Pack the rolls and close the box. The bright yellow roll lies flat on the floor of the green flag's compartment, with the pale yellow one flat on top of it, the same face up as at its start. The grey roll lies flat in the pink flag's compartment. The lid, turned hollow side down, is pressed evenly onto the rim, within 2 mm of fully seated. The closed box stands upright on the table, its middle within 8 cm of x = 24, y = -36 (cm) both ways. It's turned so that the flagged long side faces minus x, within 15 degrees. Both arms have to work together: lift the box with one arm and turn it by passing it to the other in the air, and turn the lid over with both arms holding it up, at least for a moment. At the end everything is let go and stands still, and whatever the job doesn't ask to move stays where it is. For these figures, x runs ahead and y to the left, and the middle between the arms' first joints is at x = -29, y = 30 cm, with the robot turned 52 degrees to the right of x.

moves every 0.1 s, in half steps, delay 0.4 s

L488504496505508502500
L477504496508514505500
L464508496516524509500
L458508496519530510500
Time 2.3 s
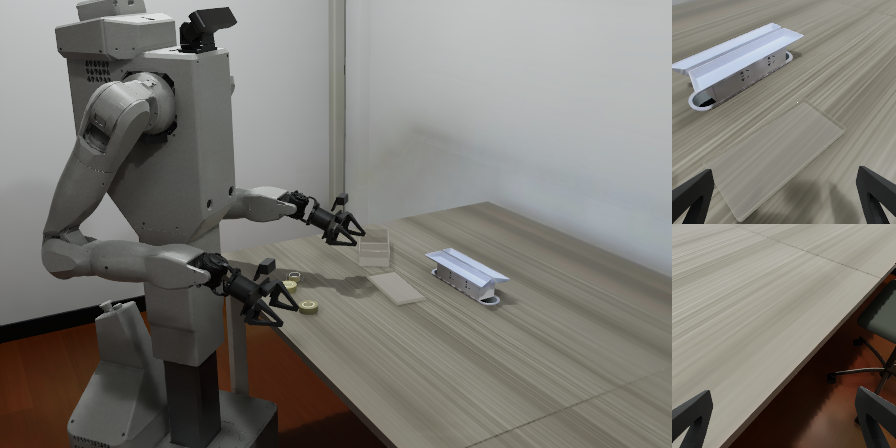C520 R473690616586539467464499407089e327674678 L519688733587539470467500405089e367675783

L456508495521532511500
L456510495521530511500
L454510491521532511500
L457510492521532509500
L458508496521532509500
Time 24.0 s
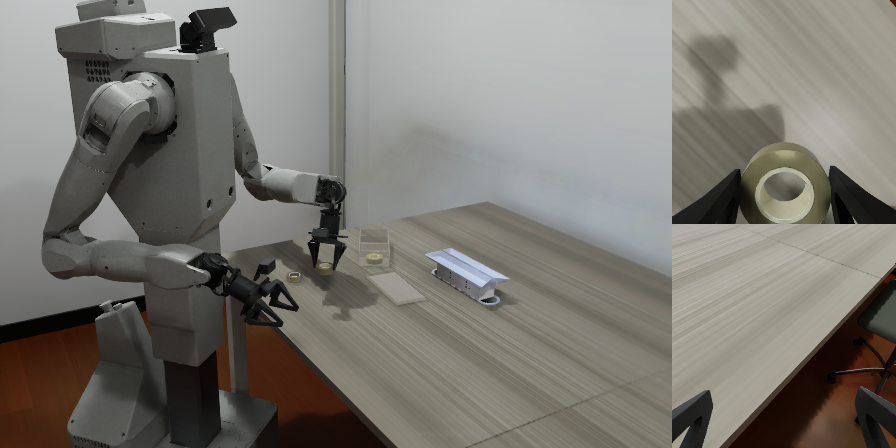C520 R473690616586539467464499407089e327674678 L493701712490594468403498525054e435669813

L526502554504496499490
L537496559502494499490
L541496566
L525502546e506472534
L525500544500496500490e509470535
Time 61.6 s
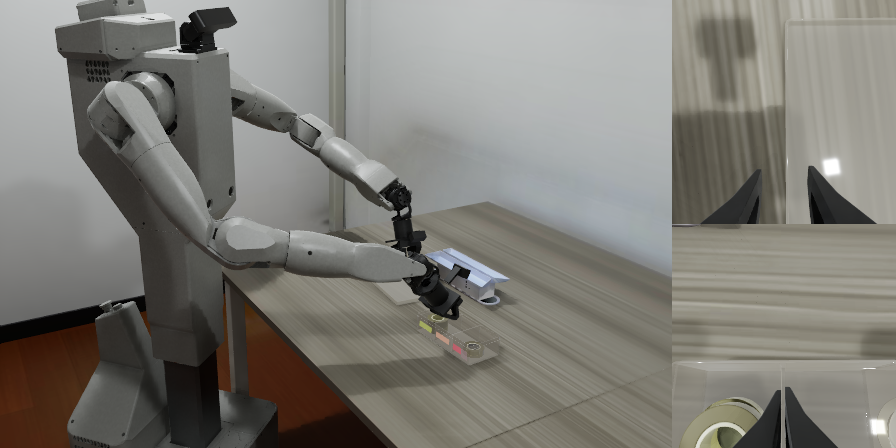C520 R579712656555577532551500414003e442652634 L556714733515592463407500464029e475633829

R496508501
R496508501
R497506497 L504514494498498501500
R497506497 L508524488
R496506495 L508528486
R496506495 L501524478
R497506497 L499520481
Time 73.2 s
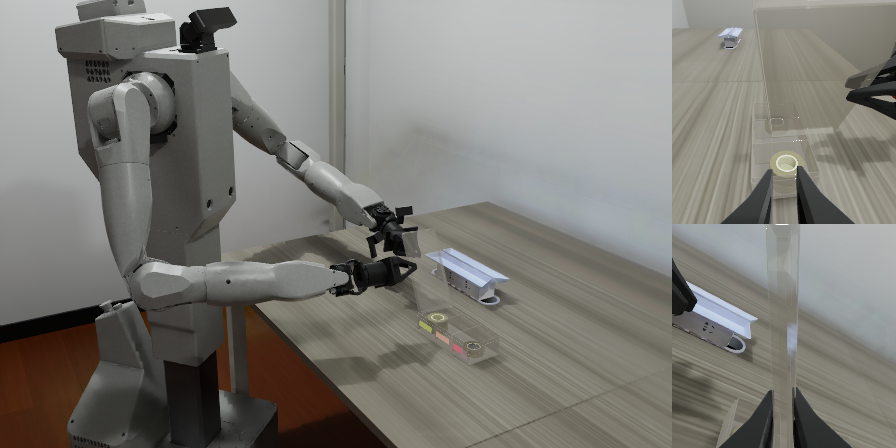C520 R553678660588505547541444428012e396672621 L556683688540518410409499460015e464652818

R529502468464494483490e531480484 L506508498519498506500
R529504470464494483490e529482487 L503508497519498506500
R526506473464496483490 L500510496520498508500
R527504475464494483490 L502510493520498508500
R527504475464492483490 L502508489517500506500
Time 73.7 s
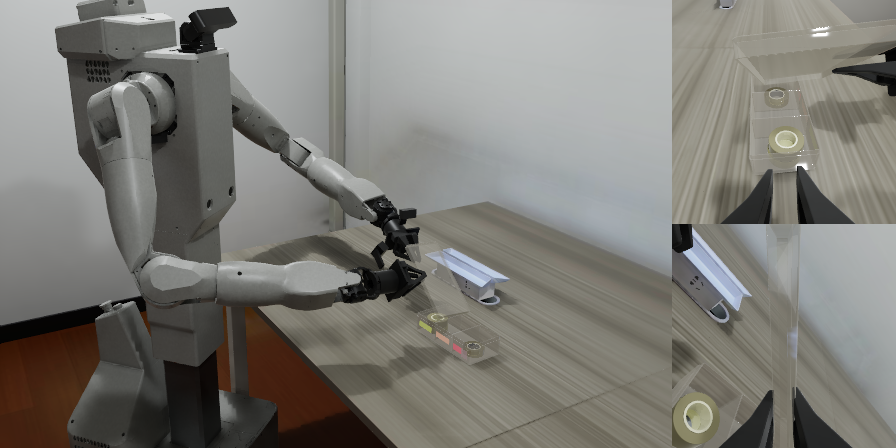C520 R558682654586510550536419454012e403667615 L556685687539535415409499458015e467650818

R528500471463494482490 L503510486517500506500
R528502466461496482490 L507520474517500506496e516512462
R527504469464494483490 L514528467517498506500e518518451
R526518473467494486490 L513532461510498505493
R523526476472496487490 L512522464505500502495
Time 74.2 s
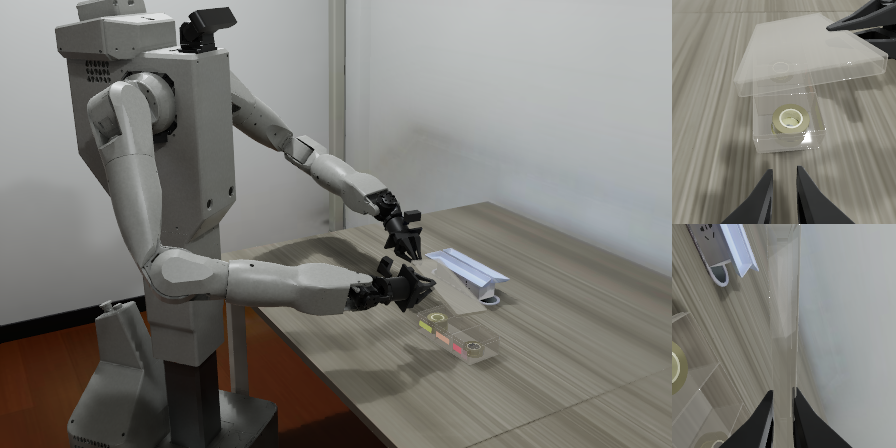C520 R564685649585514551525404485012e410663612 L556688686537551422410499457015e471649815

R517524483479498491490 L510516475
R510522492490498495490 L508512486503500501496
R506518500 L504508492
R505514502 L502508495
R503512503 L500508496
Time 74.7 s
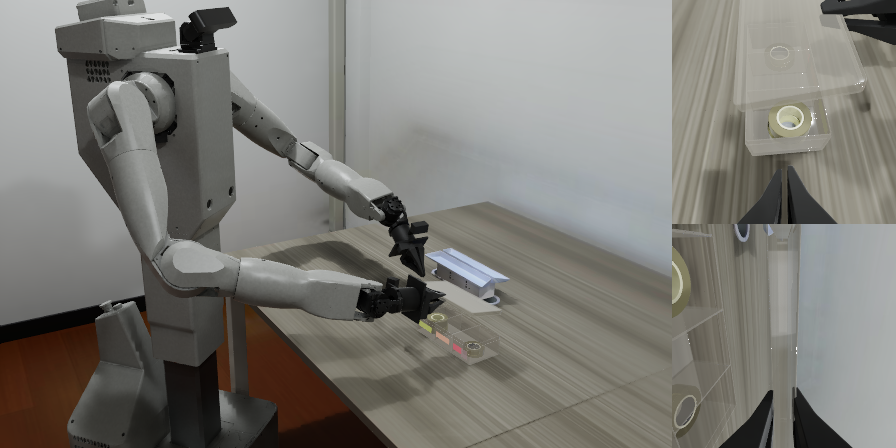C520 R568691643585519550515402512011e415658610 L559694680536558427410500456004e474651807

R504512500 L500508496
R504510500 L500508496
R505508502 L500506496
R503508503 L500506494
R503504503 L499504496
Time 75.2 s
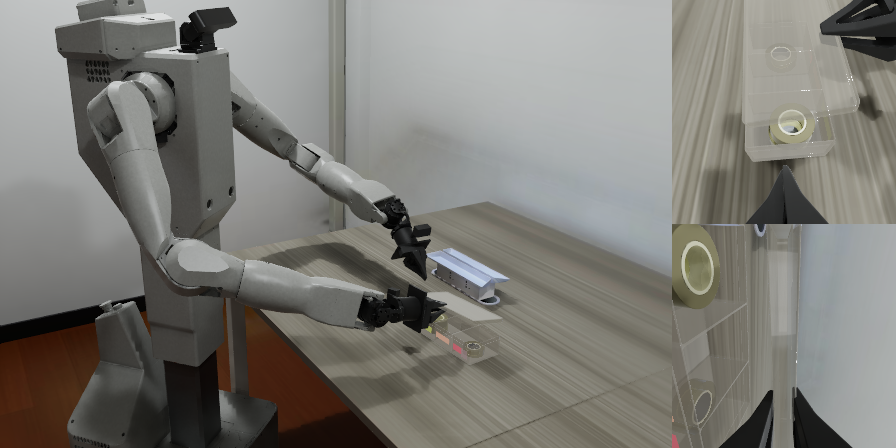C520 R569697642585519550514402515011e417658611 L561695678536559427410500456000e475652804

R503498501 L499504496
R503494501
R503492501
R503492501 L498504501
R503494501 L498504501
